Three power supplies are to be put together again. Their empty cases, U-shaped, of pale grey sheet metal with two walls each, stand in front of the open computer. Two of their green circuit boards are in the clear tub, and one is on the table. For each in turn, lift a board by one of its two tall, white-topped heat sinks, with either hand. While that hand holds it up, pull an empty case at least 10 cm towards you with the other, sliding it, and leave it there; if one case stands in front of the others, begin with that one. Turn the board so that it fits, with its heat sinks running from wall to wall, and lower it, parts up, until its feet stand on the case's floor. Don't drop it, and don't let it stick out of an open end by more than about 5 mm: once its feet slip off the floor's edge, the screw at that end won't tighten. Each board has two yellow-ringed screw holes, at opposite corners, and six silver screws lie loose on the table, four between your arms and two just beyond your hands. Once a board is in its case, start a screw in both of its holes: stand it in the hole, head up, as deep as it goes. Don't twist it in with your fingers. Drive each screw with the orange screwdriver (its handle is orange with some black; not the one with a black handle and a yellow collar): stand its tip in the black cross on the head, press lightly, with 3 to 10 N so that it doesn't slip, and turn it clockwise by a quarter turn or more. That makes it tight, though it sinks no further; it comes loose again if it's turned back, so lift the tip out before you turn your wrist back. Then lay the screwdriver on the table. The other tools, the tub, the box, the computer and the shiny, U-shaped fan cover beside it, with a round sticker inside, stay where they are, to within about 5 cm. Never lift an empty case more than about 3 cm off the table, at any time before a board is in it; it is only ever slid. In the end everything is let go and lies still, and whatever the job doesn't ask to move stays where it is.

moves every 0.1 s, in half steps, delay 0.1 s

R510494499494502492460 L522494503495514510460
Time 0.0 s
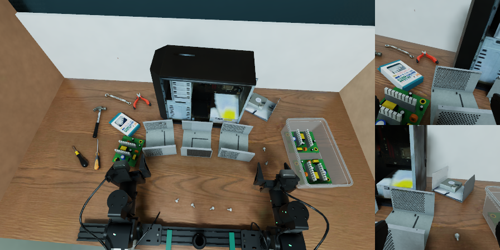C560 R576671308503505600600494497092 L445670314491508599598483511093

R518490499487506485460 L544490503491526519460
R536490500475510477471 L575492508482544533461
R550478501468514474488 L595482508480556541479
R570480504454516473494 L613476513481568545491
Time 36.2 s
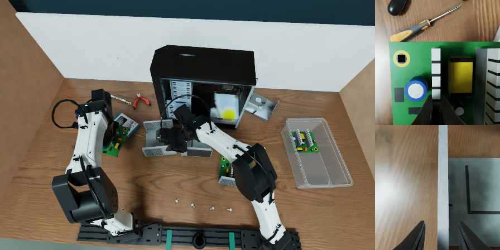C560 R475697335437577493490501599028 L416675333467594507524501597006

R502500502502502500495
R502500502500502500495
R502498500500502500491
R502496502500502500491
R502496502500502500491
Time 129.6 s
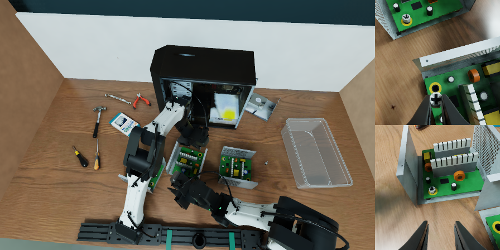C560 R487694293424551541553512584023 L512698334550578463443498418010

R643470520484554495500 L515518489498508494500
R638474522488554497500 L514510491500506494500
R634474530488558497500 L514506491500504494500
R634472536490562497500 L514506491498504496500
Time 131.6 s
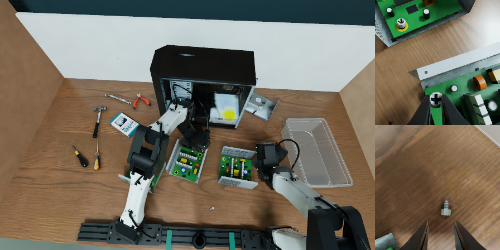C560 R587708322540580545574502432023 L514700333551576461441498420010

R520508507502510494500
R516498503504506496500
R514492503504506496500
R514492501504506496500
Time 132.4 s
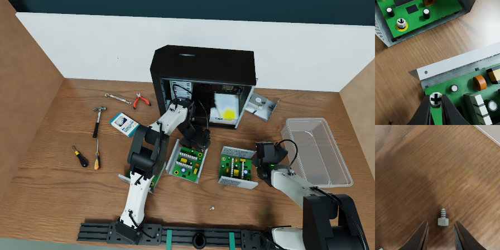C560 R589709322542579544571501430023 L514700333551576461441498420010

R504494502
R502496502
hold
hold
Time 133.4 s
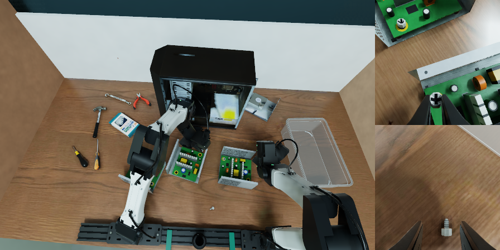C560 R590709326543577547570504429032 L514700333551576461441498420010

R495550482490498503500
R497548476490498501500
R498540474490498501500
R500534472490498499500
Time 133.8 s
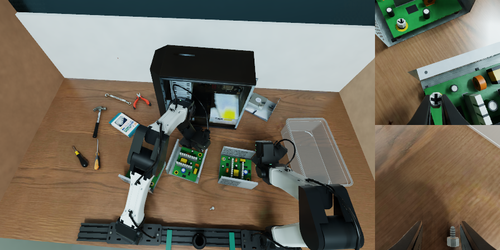C560 R590712327543577547570504429032 L514700333551576461441498420010

R500528474490498499500
R500528472490498499500
R500528472490498499500
R500528474490498499500
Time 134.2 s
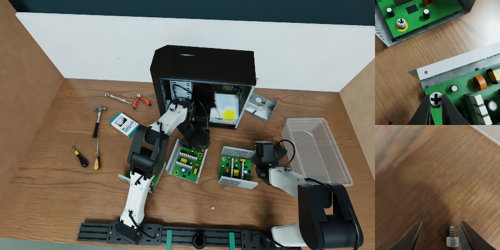C560 R590712326543577547570504429032 L514700333551576461441498420010

R500526474490498499500
R501522480492500498500
R501512488
R502506494
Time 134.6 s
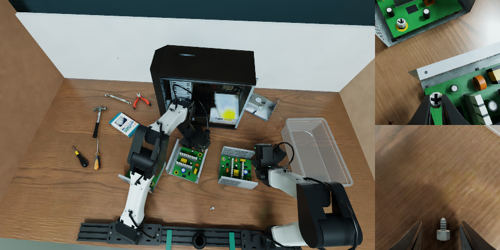C560 R590715323544578544570501429032 L514700333551576461441498420010

hold
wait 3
R496500498
R492500498
R494500498
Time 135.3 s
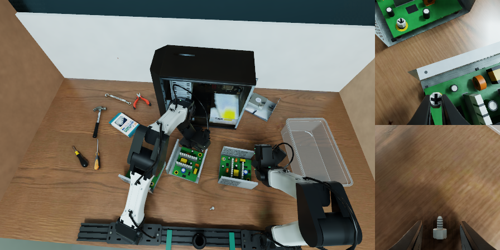C560 R590716323544578544570501429033 L514700333551577461441498420010

R492500498
R492502498
R492502498
R492502498
R492500498
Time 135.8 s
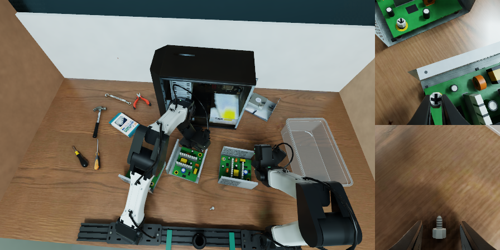C560 R590716323544578544570500429033 L514700333551577461441498420010

R494500500
R498500498
hold
hold
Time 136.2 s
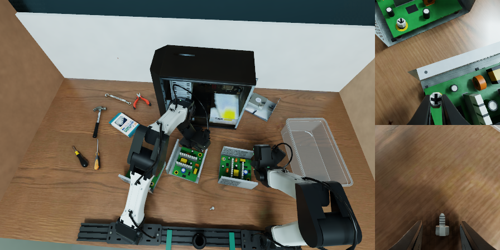C560 R590716323544578544570501429033 L514700333551577461441498420010

hold
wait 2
R500500502500500500495
R500500502500500500495
R500500502500500500493
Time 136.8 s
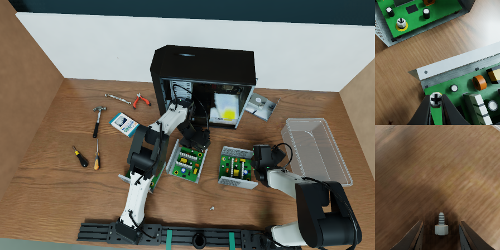C560 R590716323544578544570501429029 L514700333551577461441498420010

R500500500500500500493
R500500502500500500493
R500500502500500500493
R500500502500500500493
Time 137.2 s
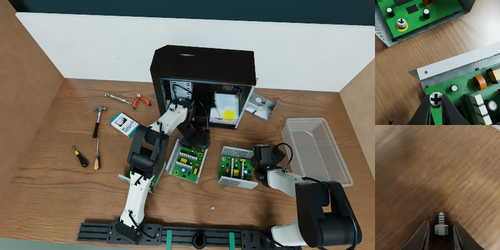C560 R590716323544578544570501429018 L514700333551577461441498420010

R500500502500500500493
R500500502500500500494
R500500502500500500495
R500498502500500500495
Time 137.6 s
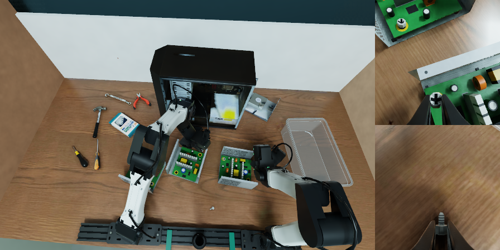C560 R590716323544578544570501429010 L514700333551577461441498420010

R500498502500500500495
R500498502500500500495
R500498502500500500506
hold
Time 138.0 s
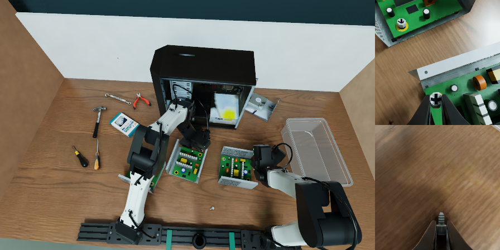C560 R590716323544578544570501429010 L514700333551577461441498420010

hold
hold
hold
R493464522508498506500 L479492513502498506500
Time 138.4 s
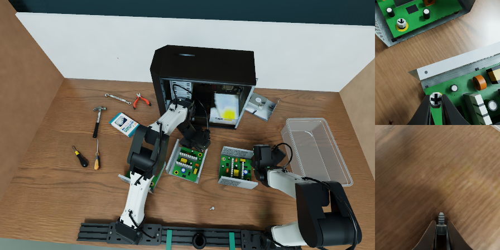C560 R590716323544578544570500429010 L514700333551577461441498420010

R491430543517496511500 L457484525507494510500
R484420535511492519500 L485476515509502510500
R481422521503488524500 L515470509510508505500
R473442488484488535500 L528496502506508498500
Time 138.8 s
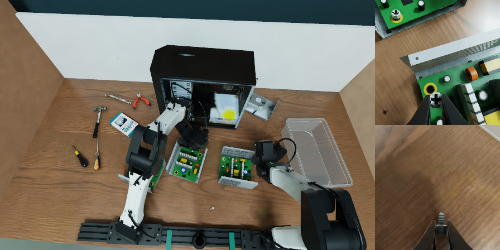C560 R588708324539582542571502430010 L511698333547579461441496420010

R466452470473486544500 L526526496499502490500
R456462469463492556500 L510538499495498490500
R446472471458496567500 L498542494490496493500
R435478486454502575500 L496530498492496494500
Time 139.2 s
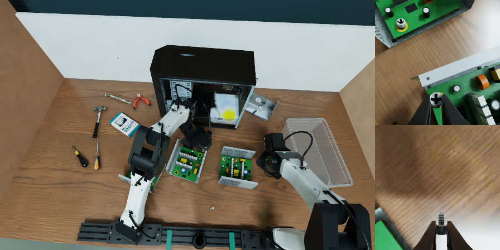C560 R584703313518597515571498430010 L515701332548579462438500421010

R426486494453506581500 L496524500492496496500
R416484509455510583500 L496520500492496498500
R411478515457514585500 L496518500492498498500
R412474501460518576500 L496518500492498498500
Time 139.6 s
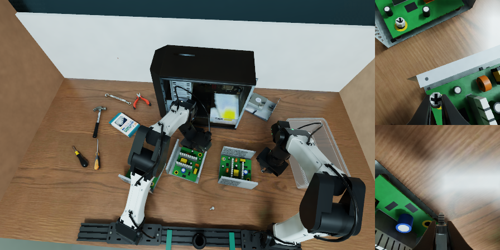C560 R575701309481596479567497426010 L515702332549578462439501421010

R415472483462518568500 L496518500492498498500
R435494478473516550500 L496518500492498498500
R457520485484514535500 L496518498494498500500
R477532487491512523500 L498512498
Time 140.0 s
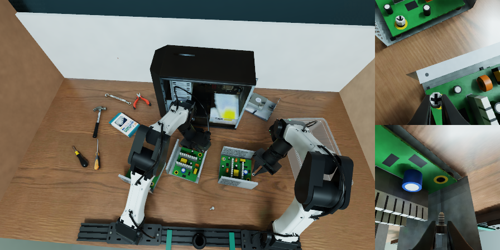C560 R565700305456582463562497421010 L514703333550577461440499420010

R489536483495512516500 L500504498
R493524488497508514500
R494512492499506512500
R492506494501504510500
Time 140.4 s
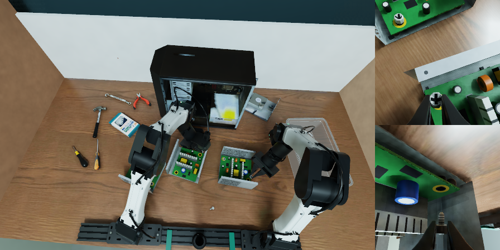C560 R565704303452579462559497419010 L514704332551577461440499420010

R490504495501504510500
R492504494500504508500
R492504496500504508500
R494502496500502508500
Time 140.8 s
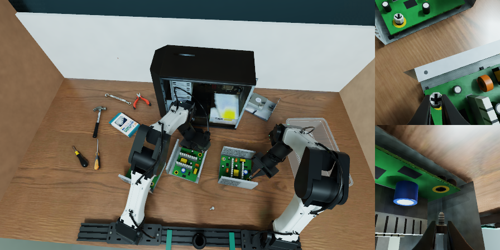C560 R565704303451578463558498419010 L514704332551577461440498420010

R496500498
hold
hold
hold
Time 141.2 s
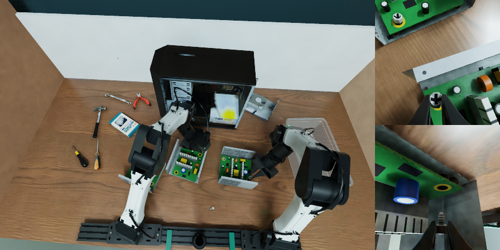C560 R564704303448577463558500418010 L514704332550577460440498420010

hold
hold
R500510498 L498508500
R500518496 L498516498
R500520494 L496520496
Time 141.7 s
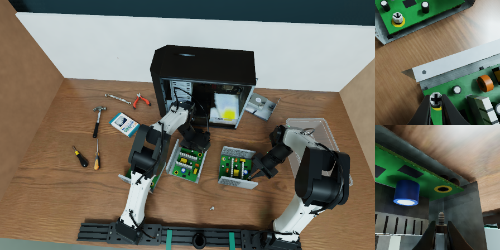C560 R564706303448577464558500418010 L514705332551577461440499420010

R500518494 L496520496
R500516496 L496516498
R502514498 L498514500
R502508500 L498508502
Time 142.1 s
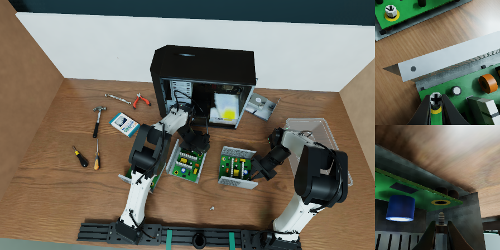C560 R564709302448577463558500418010 L514708331550577460440498420010

R500502500 L498504502
hold
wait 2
R502506502 L498504502
R504512502 L496510502
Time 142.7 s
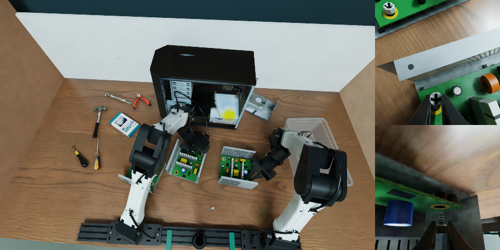C560 R564709302448577463558500418010 L514708332550577460440498420010

R502516500 L496514502
R502516498 L496516500
R502510498 L496510500
R502504498 L498506500
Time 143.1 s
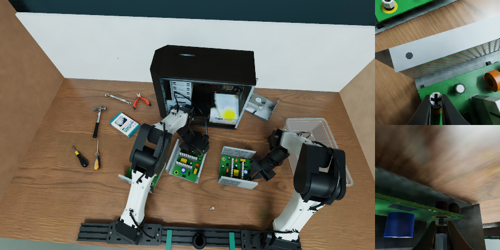C560 R564711302448577463558500418010 L513711332551577460440498420010

hold
hold
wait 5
R500502498500500498514 L498500500500500500514
R500502498500500498506 L498500500500500500507
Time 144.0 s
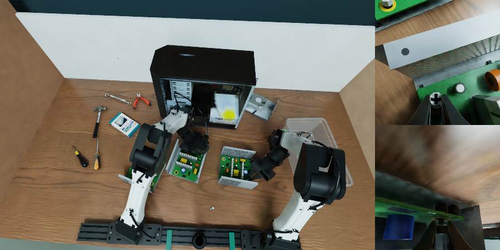C560 R564712302448577463558500418014 L513711332551577460440498420015

hold
hold
hold
hold
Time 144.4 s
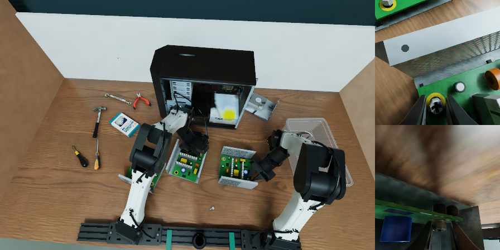C560 R564712302448577463558500418016 L513711332551577460440498420018

hold
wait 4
R500498502500500500512 L500500500500500500507
R500498502500500500512 L500500500500500500507
R500498502500500500506
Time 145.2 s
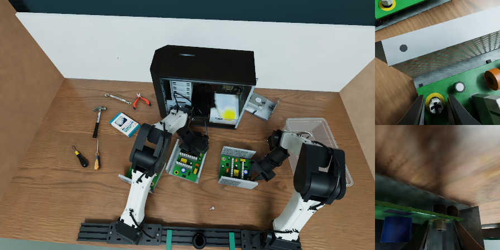C560 R564712302448577463557500418027 L513711332551577460440498420024

hold
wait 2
R503472518508500500500 L507462512508500498500
R506446534516500497500 L511424523516500493500
R502436534516502495500 L507410524516498493500
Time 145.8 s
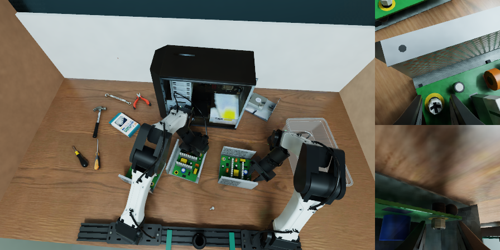C560 R564710302448577463557499418027 L513710331550576459440496420024

R498436528514504491500 L504400528520498493500
R495444516505506488500 L487402513514494495500
R493452514503508484500 L470410500508492498500
R483446521503514480500 L446396497506482500500
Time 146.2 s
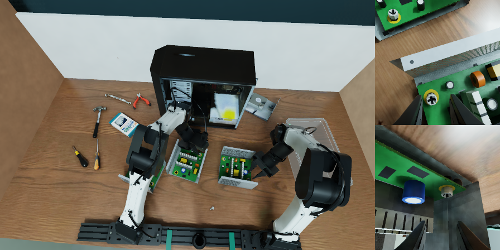C560 R564702305451580466555498417027 L511701332551577461442498419024

R477436525503520478500 L428384496504476500500
R462416532504534474500 L400386500508456508500
R450404535506548470500 L380398503511442513500
R427416492506556470500 L365422494507422518500
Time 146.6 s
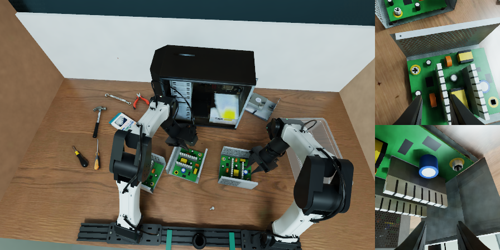C560 R559692309457586472544493410027 L495687331556578472459497409024

R411436449504562472500 L361444490505408518500
R408464405505554480500 L363466482501398516500
R415484383503546488500 L364478478499392512500
R423502378504530496500 L366488478498386508500
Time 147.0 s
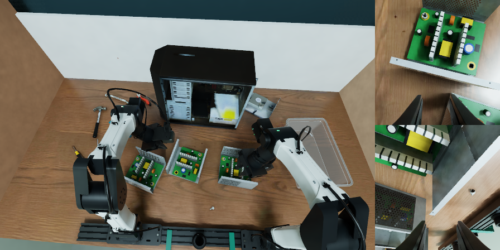C560 R543684297463592488523497403027 L471682329555583505508501400024

R427512378504518500500 L366496478498384504500
R427538392504500502500 L367500480500384498500
R430558404504486504500 L365506482502386494500
R450586437496482498500 L363510486506390492500
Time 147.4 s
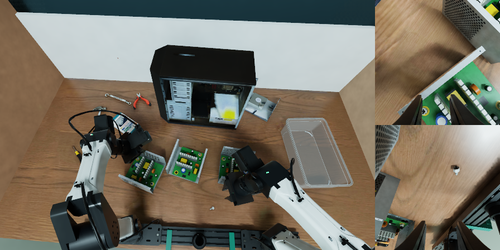C560 R529689279460591493527505404027 L447684327540583539564505423024

R470602460492484492500 L365514488507394488500
R485596479491488490500 L367528490505400484500
R493582480494490492500 L369542490505406480500
R499556484496494494500 L371544492507414482500
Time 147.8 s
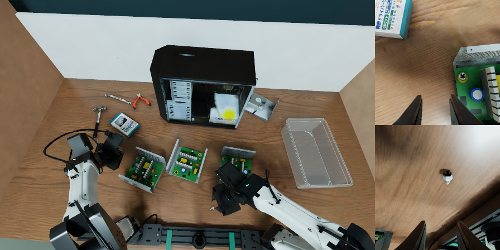C560 R524704276462592489534502406027 L423689326516578560594506467024

R501542486498496496500 L373546494509420481500
R503526488 L387544495511432483500
R505516488 L399542494511440485500
R505510490 L424540495507454488500
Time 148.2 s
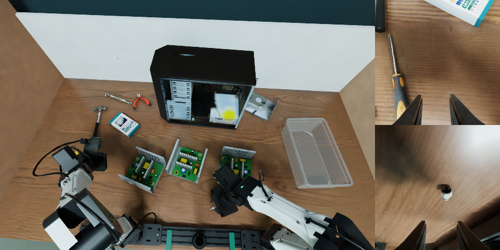C560 R523708275463592488535502406027 L402698326495573569600502504024

R503510490 L438538496505464490500
R504508492 L460530496504476494500
R504508492 L476524497504484496500
R502506494 L488510499502490498500
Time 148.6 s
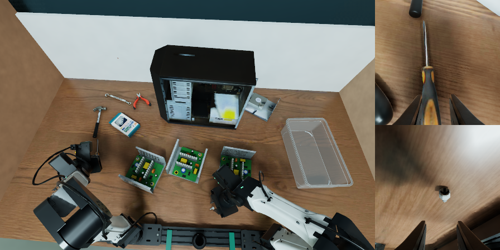C560 R524708275463592487535501406027 L395704326488571569599499517024

R502504496 L492502498502494498500
L494494500
L494494500
L496494502
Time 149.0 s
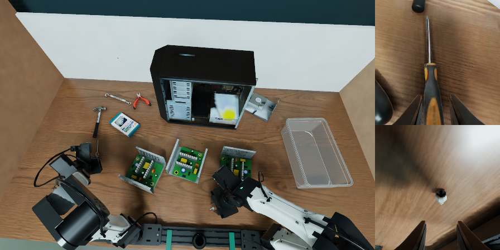C560 R524709274464592487536501407027 L395706325488571569598499518024

L494494502
L496494502
L496494502
L496494502
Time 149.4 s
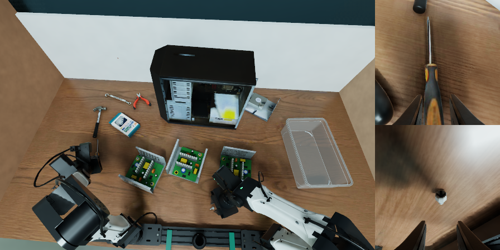C560 R524709274464592487536501407027 L394705326488571569598498519024

L496494502
L496494500
L496496500
L498496502
L498496502
L498496502
L500496502
L500496502
L500496502
L500496502
L500496502
L500496502
L500496502
L500496502
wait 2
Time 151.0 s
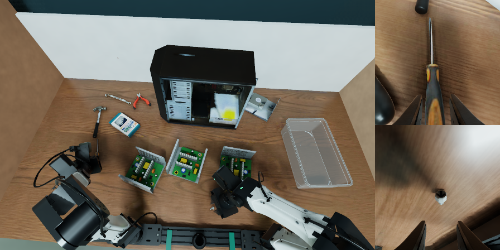C560 R524709274464592487536501407027 L394705326487571569598498520024

hold
hold
R502512502498500502506 L504512506498498500511
R502524506496502504506 L507524510498496500511
R504532504 L508540506498494498505
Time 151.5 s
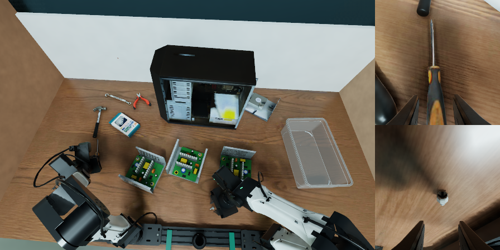C560 R524711275463592487536501407032 L393703327484569571598501521034

R506532500 L514560495494494494500
R502524496 L517572485491496488500
R500518494 L513566483491498488500
R500510496498496502500 L511556483493498490500
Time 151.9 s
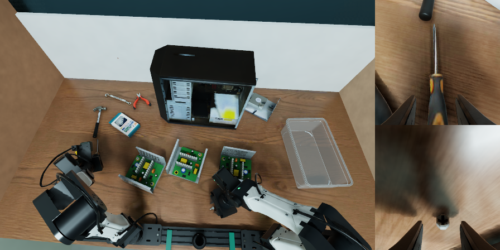C560 R525716275464592487535501406032 L393708328483568571597502522034

R502506498500496500500 L513548485493498490500
L511542483493498490500
L507536482492496492500
L507532482494496492500
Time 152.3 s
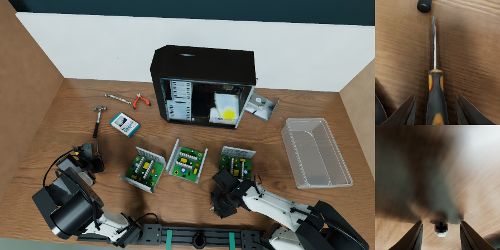C560 R525717275464592487535500406032 L393711328483568571597501522034

L507532484494498492500
L509530483494498492500
L509530483494498492500
L507530484494498492500
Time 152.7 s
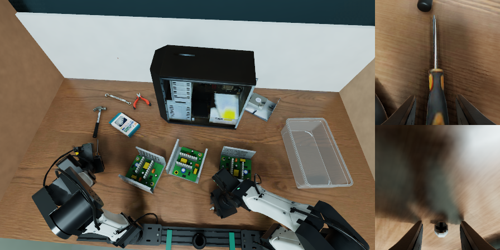C560 R525717275464592487536501407032 L393711328483568571597502523034

L509530483494498492500
L507524486494498494500
L506514492
L500506496
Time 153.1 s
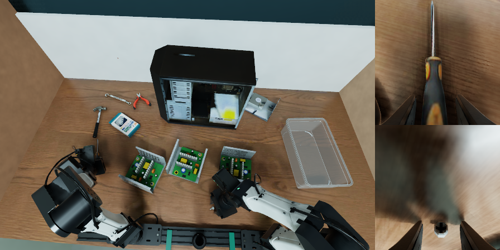C560 R525717275464592487537501407032 L394714326484571569597500523034

L500504498
L500504498
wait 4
R498500500500500500495 L500500500500500498495
R498500500500500500495 L500500500500500498495
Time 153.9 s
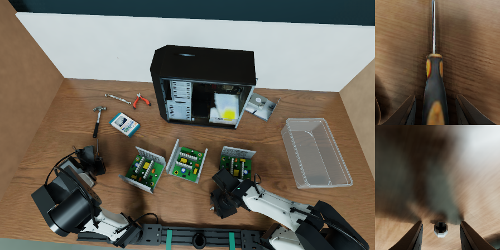C560 R525717275464592487537501407031 L394714326484571568597500524032

R500498500500500500490 L500500500500500500490
R500498502500502500490 L500498502502500500490
R500500500500502500490 L500498502502500500490
R500500500500500500490 L500498502502500500490
